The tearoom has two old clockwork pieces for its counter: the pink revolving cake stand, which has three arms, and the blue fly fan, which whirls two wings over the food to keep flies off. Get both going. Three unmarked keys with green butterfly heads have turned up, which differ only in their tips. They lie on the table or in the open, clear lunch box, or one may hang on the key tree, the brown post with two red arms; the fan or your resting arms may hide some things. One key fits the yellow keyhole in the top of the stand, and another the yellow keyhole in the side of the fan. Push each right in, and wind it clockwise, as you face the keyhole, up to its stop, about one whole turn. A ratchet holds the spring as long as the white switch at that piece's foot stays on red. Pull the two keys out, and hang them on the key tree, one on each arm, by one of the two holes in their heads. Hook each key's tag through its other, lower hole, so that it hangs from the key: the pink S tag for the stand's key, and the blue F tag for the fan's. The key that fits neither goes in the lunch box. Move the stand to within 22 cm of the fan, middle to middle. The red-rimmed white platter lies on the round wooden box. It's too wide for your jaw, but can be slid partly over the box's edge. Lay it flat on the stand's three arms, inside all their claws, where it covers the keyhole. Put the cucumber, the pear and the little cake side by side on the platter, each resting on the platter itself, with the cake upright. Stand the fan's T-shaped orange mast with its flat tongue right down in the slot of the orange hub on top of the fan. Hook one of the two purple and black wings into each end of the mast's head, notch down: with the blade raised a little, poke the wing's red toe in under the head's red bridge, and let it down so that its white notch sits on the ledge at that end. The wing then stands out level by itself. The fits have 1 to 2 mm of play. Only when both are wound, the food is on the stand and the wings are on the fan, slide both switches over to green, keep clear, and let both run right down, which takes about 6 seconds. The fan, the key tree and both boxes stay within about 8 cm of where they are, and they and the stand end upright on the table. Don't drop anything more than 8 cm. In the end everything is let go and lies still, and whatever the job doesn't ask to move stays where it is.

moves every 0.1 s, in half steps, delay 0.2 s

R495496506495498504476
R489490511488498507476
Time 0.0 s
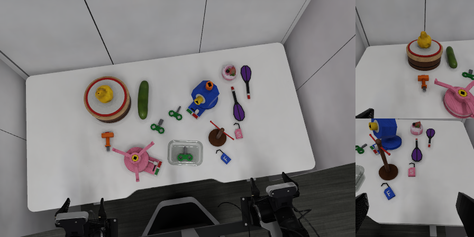C574 R572762270487556582598497517100 L423754252493558581600509502100

R474482528477496513487
R463472541469496516500
R447472556462496516500
R434476566459498516500
R425488573459500512500
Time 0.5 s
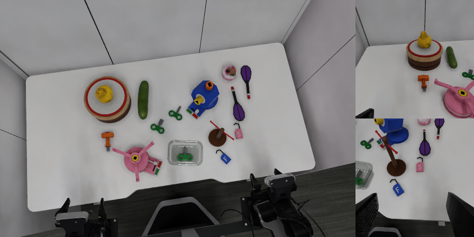C574 R566760275479569569597509521077 L423754252493558581600509502100

R415496573459500512500
R400514570457502510500
R393526567456502506500
R382548560457504500500
R377560554459506496500
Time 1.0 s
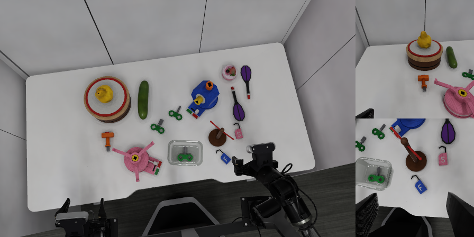C574 R548761288475586544597520516077 L423754252493558581600509502100

R375578541462508494500
R376590532464508490500
R382600517467508487500
R386608506471508485500
R402606494475508484500
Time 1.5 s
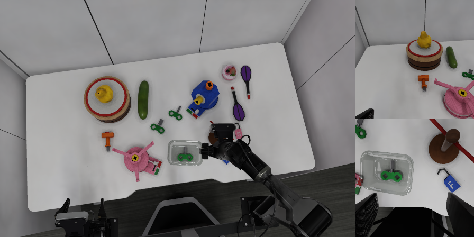C574 R524778295483597517598516507077 L423754252493558581600509502100

R416600489479510486500
R436584486485508487500
R449572486489506489500
R466552488491504492500
R475538491495504494500
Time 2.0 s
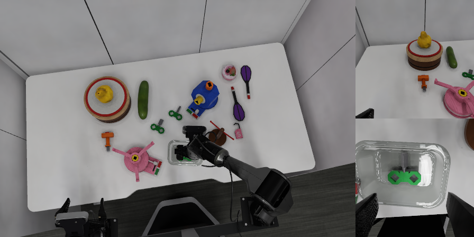C574 R508798292495600503600505501077 L423754252493558581600509502100

R485520497
R490508500
R495502504
R498500504
hold
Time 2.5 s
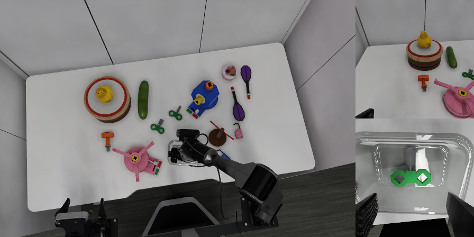C574 R505803291498600501600502500077 L423754252493558581600509502100

hold
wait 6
R498518501
R498534501498498501500
R497548502
R498556501
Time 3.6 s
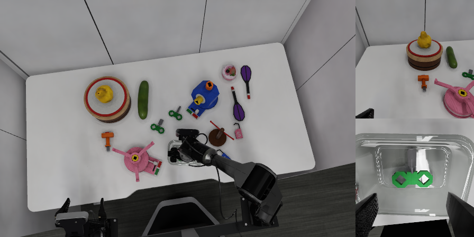C574 R504805291497600501600503499077 L423754252493558581600509502100

R502552499
R506544498
R506534498
R508530497
R508520497
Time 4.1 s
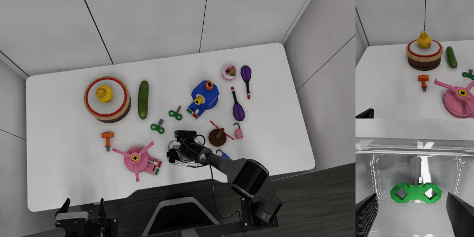C574 R503813292497600501600503501077 L423754252493558581600509502100

R508512494
R508508494
R508508494
R508508494
R508508494
R508506494
R508506494
R508506494
R508506494
R508506494
R506504495
R506504495
R506504495
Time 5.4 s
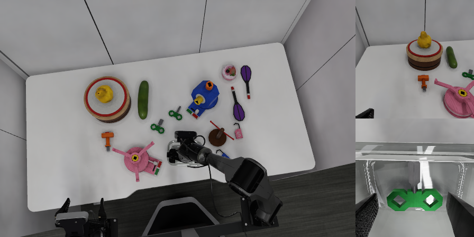C574 R503815292497600501600503500076 L423754252493558581600509502100

R506504495
R506504495
R506504495
R505504496
R505502496
R505502496
R503502498
R503502498
R505502496
R505502496
R505502496
R505502496
R505502496
R503502498
R503502498499500498472
R504502499499500498472
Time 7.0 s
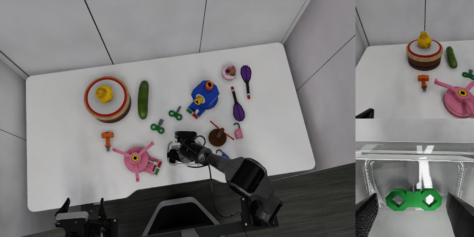C574 R503816292497600501600503501076 L423754252493558581600509502100

R500502500500500500485
R500502500500500500487
R500502500500500500487
R500502500500500500487
R500484500
R500468500
R500450500
R498432501
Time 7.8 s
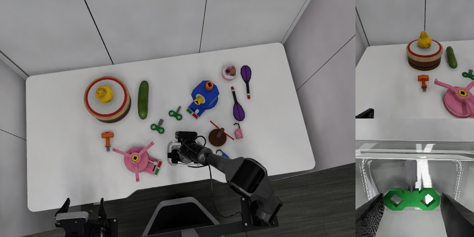C574 R504815291497600500600503501062 L423754252493558581600509502100

R494424505
R490422507
R490432507
R490442507
R490460507
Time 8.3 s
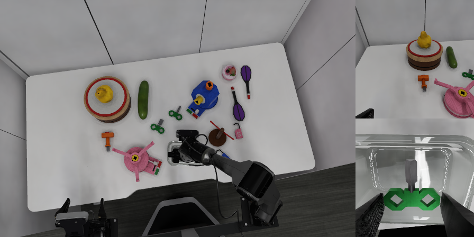C574 R505805291498600499600502501062 L423754252493558581600509502100

R490470507
R490478507
R489480506
R489478506
R490478507
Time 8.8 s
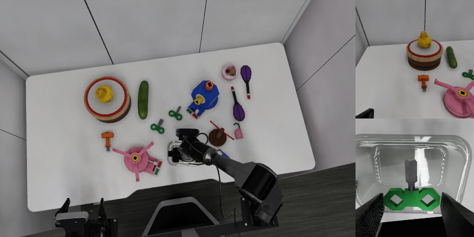C574 R505802291498600499600502501062 L423754252493558581600509502100

R490480507
R489480506
R489480506
R489480506
R490480507
R489480506
R491484505
R492486506
R492486506
R494486505
R494488505
R492488503
R494488505
R494488505
R492488503
R492488503
R494488505
R494488505
R500470513505502504490 L503488518505500496460
R506454521508502504490 L507476535508502494460
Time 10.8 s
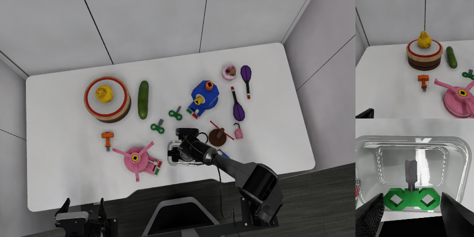C574 R505801291498600500600502501062 L423754252493558581600509502100

R524422542510516510490 L516454573515504486460
R541400560514530515490 L526438603521508479462
R541386590517556532490 L541426630527510469474
R533382608518574547490 L553420641532512466490
R508374615525570556490 L564422645532518460500
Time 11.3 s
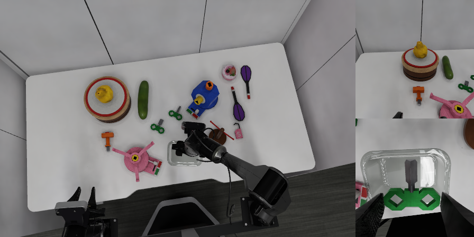C574 R510788299491599506599510488062 L426747266500552585600501499029

R492408582522544541490 L546444599525512471500
R487444545515520523490 L525464552515506483500
R492474519507508510490 L508480517508500494500
R494482512505504506490 L503488508
R494484512505504506490 L502490506
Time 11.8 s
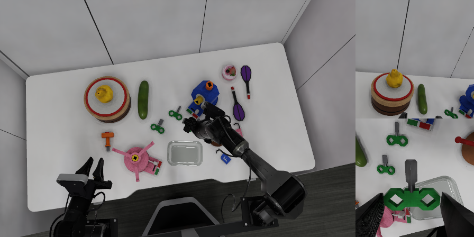C574 R511775312473594520586532462062 L434739283515540591598485491028

R496484511505502504490 L501490504
R496484511505502504490 L499492506
R496484511505502504490 L499492506
R496484511505502504490 L499490506
R496484511505502504490 L501492504
